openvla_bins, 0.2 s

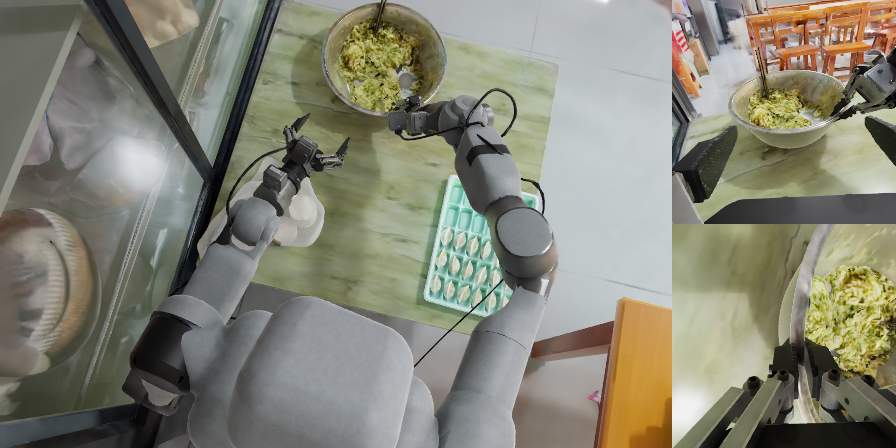R 147 -278 1448, -34 -27 90, -12 -94 -32, 11. L -13 -219 1295, 50 -72 48, 85 52 -11, 100. Camera 1438, 2 -25 -97

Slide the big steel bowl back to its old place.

127 146 123 128 129 128 0 128 128 128 128 128 128 255
